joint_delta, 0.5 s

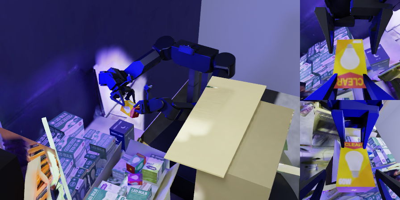R joints -69 21 30 -66 -54 69 52, 679 -59 413, 29 85 -45, 89 -7 45, 84. L joints 75 -11 -29 49 46 -81 -45, 690 0 413, 13 -88 -45, -90 9 -42, 37. Torso joints 140. Base. Camera 1800 866 1427, -67 -48 -56, -58 82 0

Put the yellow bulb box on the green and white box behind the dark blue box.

R499498505503502492497501 L508490463507496517534494 B500500500
